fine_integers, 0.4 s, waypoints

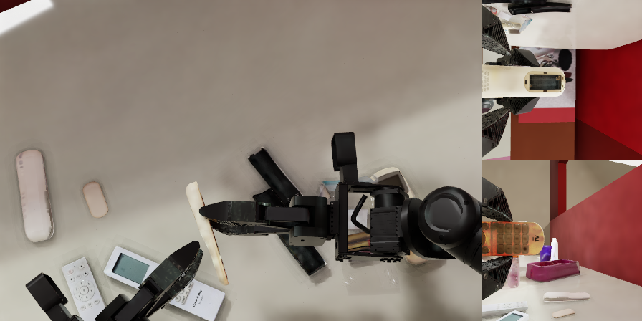R 353 -13 192, 42 91 0, 0 0 -100, 44. L 316 4 192, 38 -92 0, 0 0 100, 67. Camera 154 16 1181, 25 -10 -96, -38 -92 0
35332,-1277,19237,-15465,3447,-3409,4377,31600,445,19223,15446,3072,3101,6735

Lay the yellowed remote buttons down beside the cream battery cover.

35326,-1268,19249,-15472,3452,-3423,0,31873,-476,19173,15456,3067,3097,6790
